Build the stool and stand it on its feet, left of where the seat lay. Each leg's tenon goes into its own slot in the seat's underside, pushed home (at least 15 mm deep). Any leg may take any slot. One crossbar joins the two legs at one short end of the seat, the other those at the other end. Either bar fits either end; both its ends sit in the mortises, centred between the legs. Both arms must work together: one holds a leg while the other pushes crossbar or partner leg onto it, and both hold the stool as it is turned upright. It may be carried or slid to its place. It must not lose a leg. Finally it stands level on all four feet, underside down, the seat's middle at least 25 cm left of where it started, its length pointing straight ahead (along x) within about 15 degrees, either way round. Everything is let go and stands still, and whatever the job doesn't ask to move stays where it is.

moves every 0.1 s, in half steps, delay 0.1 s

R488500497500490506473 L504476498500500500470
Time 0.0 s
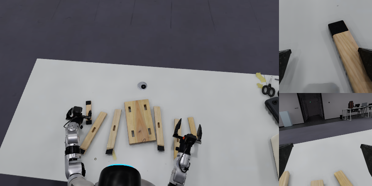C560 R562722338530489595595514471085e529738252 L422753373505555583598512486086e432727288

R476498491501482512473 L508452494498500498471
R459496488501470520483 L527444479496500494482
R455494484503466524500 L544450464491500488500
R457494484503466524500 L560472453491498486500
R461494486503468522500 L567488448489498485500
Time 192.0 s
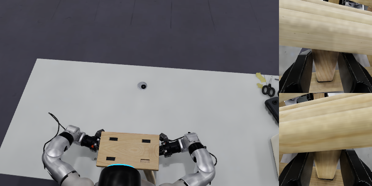C560 R509739307403514481515599498028e560703285 L472737312592512462512401499028e421697298

R500504504 L500500504
R500504504 L498500504
R500504504 L498500504
R500504504
R500502504
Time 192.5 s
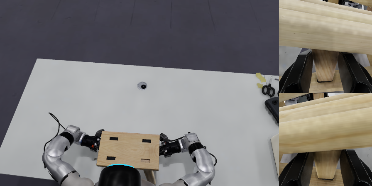C560 R509739307403514481514599497028e559703285 L472737312592511462512401499028e421697298

R500502504
R500502504
R500502504
R500502504
R500502504
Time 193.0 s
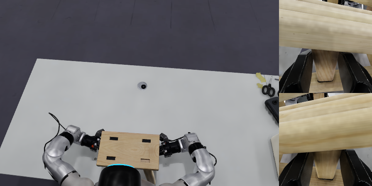C560 R509739307403514481514599498028e559703285 L472737312592511462511401499028e421698298

hold
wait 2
R500502502502498498529 L500500500500500502529
R500502502502500500529 L500500500500500500529
R500500500500500500524 L500500500498500500524
R500498496498500502506 L504500496498502500506
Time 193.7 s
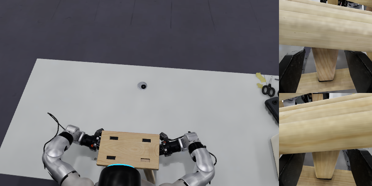C560 R509740308403516481516599500052e559703286 L471737313592512464512401497053e421697298

R500500496 L504500494
L506500494
L504500494
R518498499 L490498497498492500500
R538496502498502502500 L476496497500480500500
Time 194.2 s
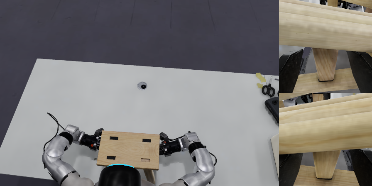C560 R509739308403515481515599501055e560702285 L471737314593512465512401497055e420697297

R556498503500512500500 L462492500502470498500
R564498503504522502500 L462488500504468496500
R560498497506532504500 L470490502514478495500
R552498495510536505500 L478494503522488497500e478502463
R534492500510532507500 L490500503530504500500e489510479
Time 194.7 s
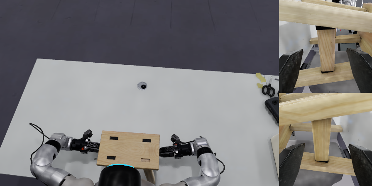C560 R522740307401515496515599499055e563701280 L461735315598515486514401493055e413694288

R520490503510522507500 L494502504538512504500
R508492504506512506500 L498500508542516506500
R504494502502506502500 L498504504540516506500
R500496502 L496506502540516506500
L498506502540518506500
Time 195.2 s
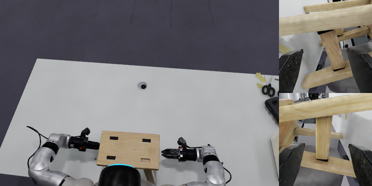C560 R525739308401512508512599503055e566699274 L459735318596522485515408464055e412695286

L496506502540518506500
L498508502540516506500
L496508504540516506500
L498506504540516506500
L498508506540516506500
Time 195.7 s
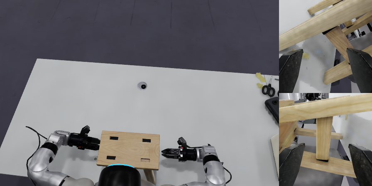C560 R525739308401512509512599503055e566699274 L458735320593532484514425435055e411695285

L500508504540516506500
L502510506540516506500
L506510506542516506500
L508510506542516506500
L510508505542516506500
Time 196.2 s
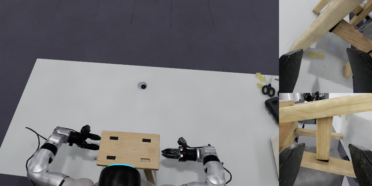C560 R525739308401512509512599503055e566699274 L457735322590541485509450414055e411695284

L510508505542516506500
L510510505542516506500
L510510505542516506500
L510508507542516506500
L512508507540516506500
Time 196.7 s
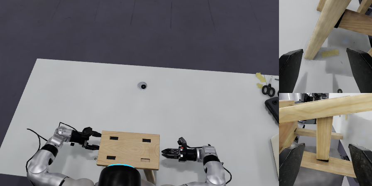C560 R525739308401512509512599503055e566699274 L459736324586550491501480402055e411696283

L514508505540516504500
L514510505540514504500
L516512505540514504500
L526516505530512504500
L536520502522510503500
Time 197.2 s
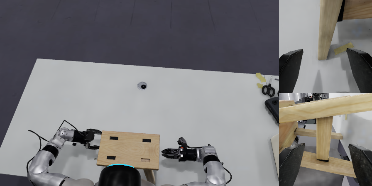C560 R525739308401512509512599503055e566699274 L460738325583556498491510401055e411697283

L542522498510506499500e506528506
L540520496504504498500e506526504
L536516498
L526508501
L522508497
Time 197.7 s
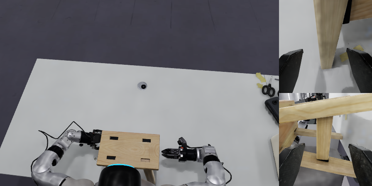C560 R525739308401512509512599503055e566699274 L467742325583556500488517402055e412701284

L522508497
L524510497
L524510495
L518506495
L518506495
